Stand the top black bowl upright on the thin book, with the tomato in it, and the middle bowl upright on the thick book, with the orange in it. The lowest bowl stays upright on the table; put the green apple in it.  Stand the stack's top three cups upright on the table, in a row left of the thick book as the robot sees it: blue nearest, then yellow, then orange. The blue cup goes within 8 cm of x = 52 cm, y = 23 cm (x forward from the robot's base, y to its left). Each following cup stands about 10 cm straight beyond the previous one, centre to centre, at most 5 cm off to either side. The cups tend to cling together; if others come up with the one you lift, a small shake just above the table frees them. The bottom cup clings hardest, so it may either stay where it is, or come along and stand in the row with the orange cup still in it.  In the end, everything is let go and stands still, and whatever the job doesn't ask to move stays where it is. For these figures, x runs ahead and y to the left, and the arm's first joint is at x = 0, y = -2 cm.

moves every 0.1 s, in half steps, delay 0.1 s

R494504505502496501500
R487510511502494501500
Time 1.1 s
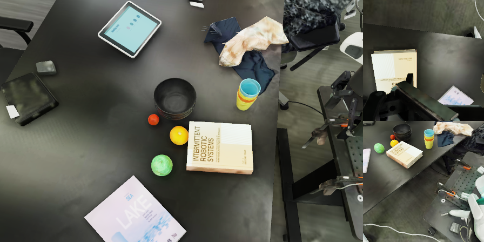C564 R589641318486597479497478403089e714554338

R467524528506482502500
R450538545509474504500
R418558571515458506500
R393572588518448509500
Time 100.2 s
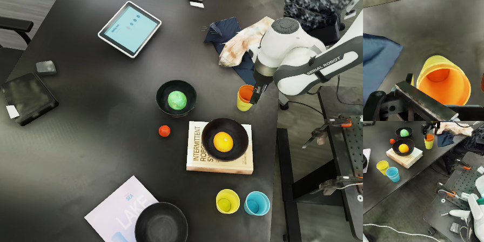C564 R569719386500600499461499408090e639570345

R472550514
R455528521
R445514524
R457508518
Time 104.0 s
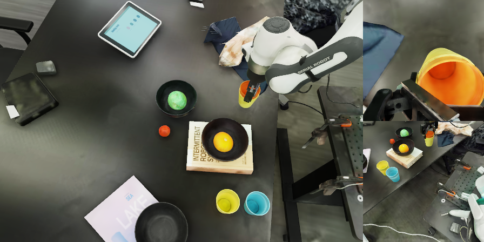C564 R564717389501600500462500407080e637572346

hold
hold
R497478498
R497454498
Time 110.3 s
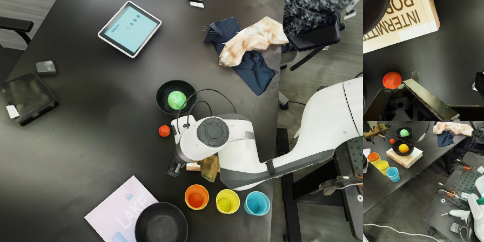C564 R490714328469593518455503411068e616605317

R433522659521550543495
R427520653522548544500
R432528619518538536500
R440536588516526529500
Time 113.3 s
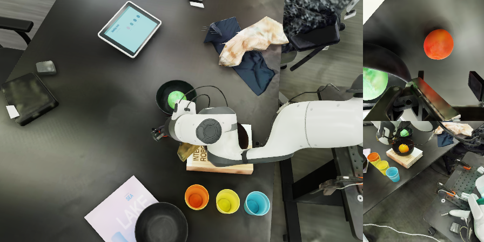C564 R477726358455579543428497430063e611630319

R511566496489498482500
R509560494491498486500
R506550492492496487500
R504536491494496491500
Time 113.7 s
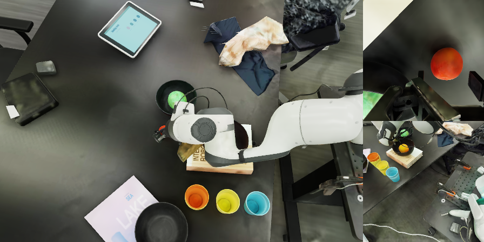C564 R479734359461583540427499431063e611634323

R503526490496496492500
R502516491496496495500
R503512490496496495500
R504510491496496495460
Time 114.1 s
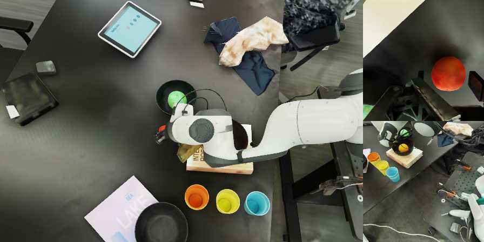C564 R479736359462584540428500431063e610636324

R506510492496498495460
R505510494496498495460
R505510494496498495460
R505510494498498496460
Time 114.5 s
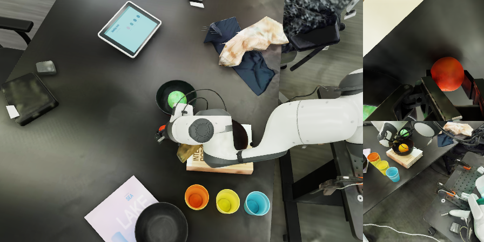C564 R479736359462584539428500431043e610637324

R506510492498496496460
R506510492498496496460
R506510492498496496490
R506510492498496496490
R506510492
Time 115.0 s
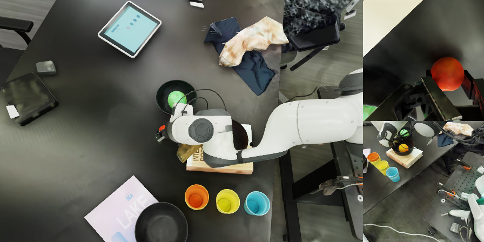C564 R479736359462584539428500431043e610637324

R505510494
R502494494
R499478494
R493448480497496498490
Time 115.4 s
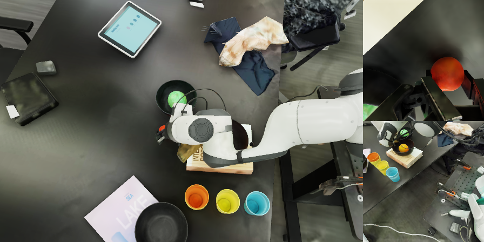C564 R478736358462584539429500430043e610636324

R485416467498490496490
R490410418496474495490
R500414376498460493490
R514432339499448492490
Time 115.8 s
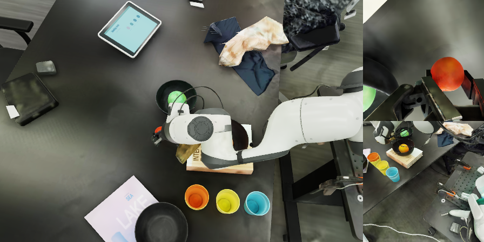C564 R474728349458585533437499422043e611632322

R526446320500442493490
R532454318502438494490
R534456322502436494490
R532454328504436495490
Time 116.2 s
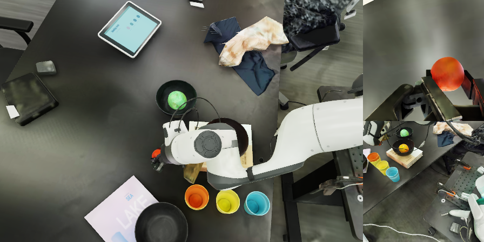C564 R475723320453586518464499407043e612624316

R530450331504436495490
R528450330502434497490
R527452329504434498490
R524458329504434498490
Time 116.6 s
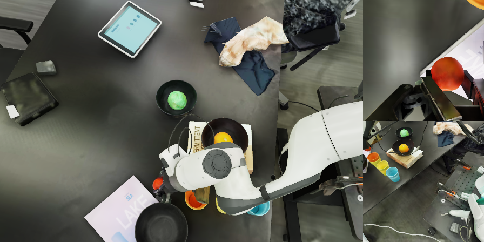C564 R477718292452588501496499400043e614620313

R520464331504434498490
R513508361504444498490
R508552392504456498490
R497584440504472501490
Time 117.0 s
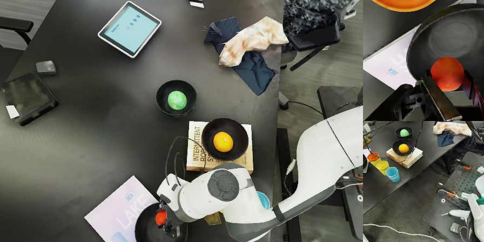C564 R481716267456589486526498403043e614622311

R489600474505484504490
R485582494504492505490
R484556498504496505490
R484522495504496505490
